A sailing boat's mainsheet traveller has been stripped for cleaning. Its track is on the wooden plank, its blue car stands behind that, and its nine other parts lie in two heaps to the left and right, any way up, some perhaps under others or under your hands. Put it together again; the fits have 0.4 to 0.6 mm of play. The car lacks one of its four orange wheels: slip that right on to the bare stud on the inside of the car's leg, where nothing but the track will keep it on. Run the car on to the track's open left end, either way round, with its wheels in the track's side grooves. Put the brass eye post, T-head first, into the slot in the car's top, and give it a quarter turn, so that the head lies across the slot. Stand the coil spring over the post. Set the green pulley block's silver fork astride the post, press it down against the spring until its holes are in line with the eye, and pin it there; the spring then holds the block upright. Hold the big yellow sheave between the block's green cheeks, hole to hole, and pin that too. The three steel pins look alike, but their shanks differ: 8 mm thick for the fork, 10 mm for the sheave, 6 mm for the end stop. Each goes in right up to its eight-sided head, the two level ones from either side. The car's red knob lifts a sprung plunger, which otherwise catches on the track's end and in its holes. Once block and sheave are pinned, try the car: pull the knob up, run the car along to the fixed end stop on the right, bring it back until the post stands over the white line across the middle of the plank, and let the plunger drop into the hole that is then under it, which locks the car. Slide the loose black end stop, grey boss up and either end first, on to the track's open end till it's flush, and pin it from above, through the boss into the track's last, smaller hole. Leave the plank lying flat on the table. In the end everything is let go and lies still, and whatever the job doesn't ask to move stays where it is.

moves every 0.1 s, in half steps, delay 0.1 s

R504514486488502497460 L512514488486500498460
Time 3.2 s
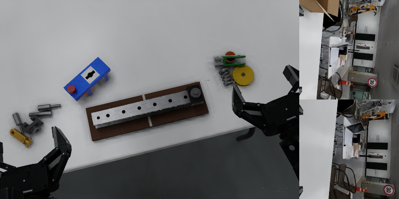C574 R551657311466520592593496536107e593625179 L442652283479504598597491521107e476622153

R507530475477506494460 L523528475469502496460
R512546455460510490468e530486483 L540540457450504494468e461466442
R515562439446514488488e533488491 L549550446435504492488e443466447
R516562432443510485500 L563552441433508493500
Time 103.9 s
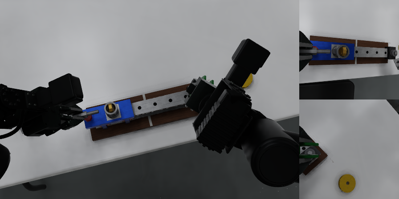C574 R521671305500582558591525466024e602620247 L462678292548587513525500403014e414605206

R380458478548458478490 L500498504
R382456478552460478490 L500498504
R383458477550460477490e426514494 L501498503
R382456478552460478490e428514489 L499498502
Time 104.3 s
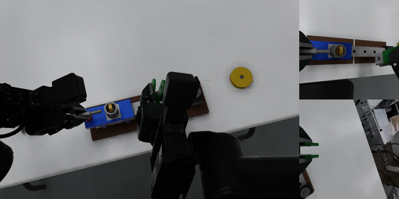C574 R496660301489554583599514503024e587622250 L462678292548587513525500403014e415605206

R394476477543466483490
R404492480539470483490
R442514491525482489490
R479536497508492497490e483518466
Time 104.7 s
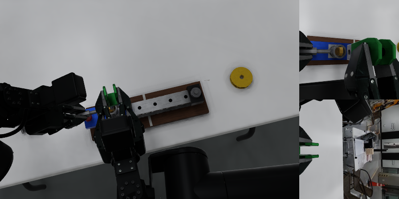C574 R478658297475532591597500526024e577623248 L462678292548587513525500403014e415605206

R500528500e498518466
R504516495
hold
hold
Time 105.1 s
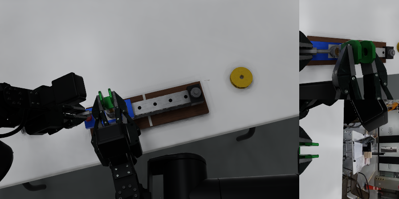C574 R478661297475532591596499527024e575625244 L462678292548587513525500403014e415605206

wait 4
R502502501500506500490
R502504501497508501490
R503506499497506501490
R504508502
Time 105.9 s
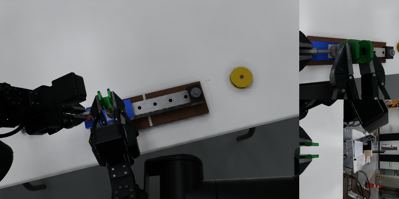C574 R477662297477533592597500524024e574626243 L462678292548587513525500403014e415605206

R504508502e498508481
R504506502e499510479
R503508497
R501506498
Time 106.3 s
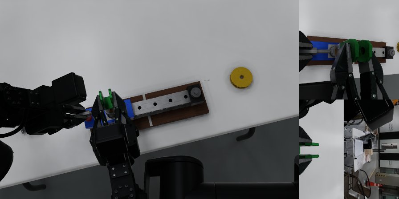C574 R478663297478533592597500523024e573626241 L462678292548587513525500403014e415605206

R500504500
R500504500
R500508500
R500512500
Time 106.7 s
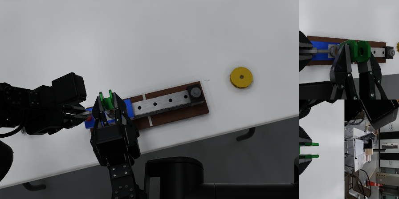C574 R478664297478533592597500523024e573627240 L462678292548587513525500403014e415605206

R501514498
R501516498e495506482
R501516498e496508480
R503520497
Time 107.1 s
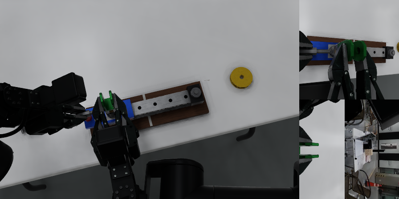C574 R477667297477532592597500524024e572627238 L462678292548587513525500403014e415605206

R503514497
R503508497
R503506499
R503506499
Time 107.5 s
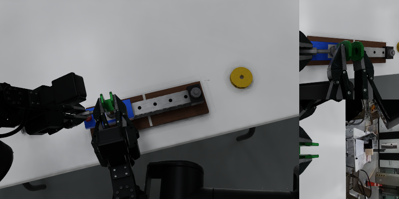C574 R478668297478532592597500523024e572628237 L462678292548587513525500403014e415605206

R503506499
R503506499
R503506499
R501504498
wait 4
L504502502500502500490
L509504504499504502490
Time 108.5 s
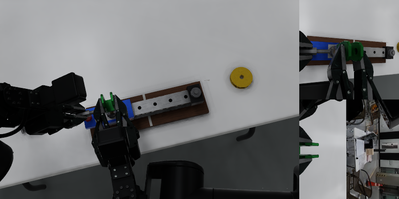C574 R478668297478532592597500523024e572628237 L462678292548587513525501403014e415605207

L512504503
L514502504
L508502502
L507502499
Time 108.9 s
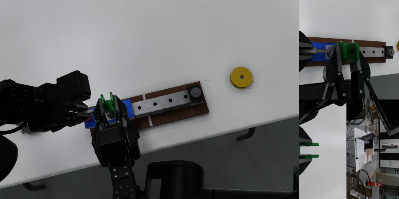C574 R478668297478532592597500523024e572628237 L463678293548587512524501403014e416605208

L507504499
L509502500
L509502500
L506502501
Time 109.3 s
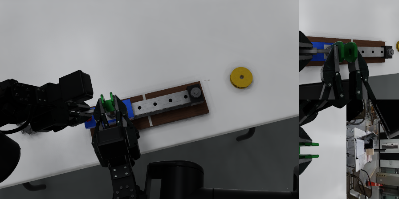C574 R478668297478532592597500523024e572628237 L464678293548587512524500403014e416606208

L511502501
L514500502
L514500502
L518500504
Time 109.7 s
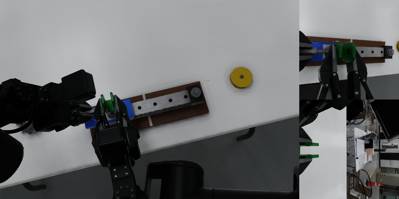C574 R478668297478533592597500523024e572628237 L465678293547587512524500403014e416606209

L522498504
R496498498 L521498503
R496498498 L500500500500500500490
R496498498
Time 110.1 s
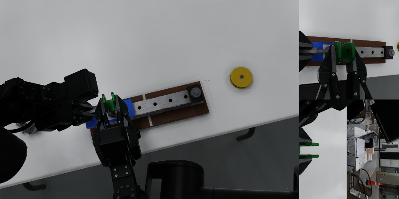C574 R478669297479533592597500523024e572628237 L465679294546588512525500403014e417606209

R496498498
R496498498
R498498499 L504498500
R501498498500502500490 L504496500
L504496500
hold
R505500503
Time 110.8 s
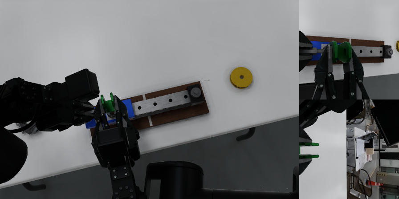C574 R478668297478533592597500523024e572628237 L466678293547588511524500403014e417606209

R505500503
R505502503
R505502503
R504502502
R504502502
R503502503 L501500503
R503502503 L503500503
L503500503
hold
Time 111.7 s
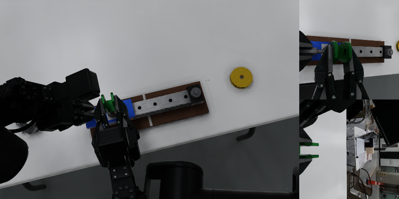C574 R478668297479533592598500522024e572628237 L466678294547588511524500403014e417606209

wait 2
L501500503501502498490
L505500504502504496490
L507500503513502500490
L508498502524500505490
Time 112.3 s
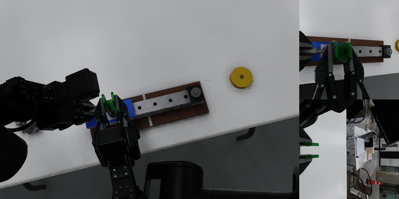C574 R478668298480533592598500522024e572628237 L467678294547587514523503403014e416606208

L507498499531500505490
L507498499531502505490
L507498499505502498490
L507498499481500493490
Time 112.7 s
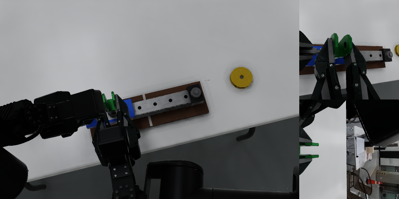C574 R478668298480533592598500522024e572628237 L467679294544586527523518404014e415606204

L508496502473500492490
L511496505473502492490
L513498506471502491490
L515498505471502491490
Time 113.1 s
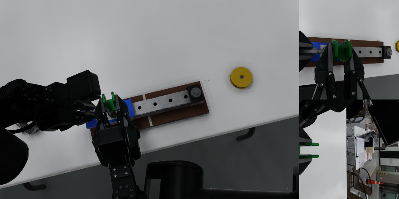C574 R478668298480533592598500522024e572628237 L467679294548587508524496403014e418607211

L515498505473502492490
L515498505473502492490
L515498505497502497490
L515498505522502501490
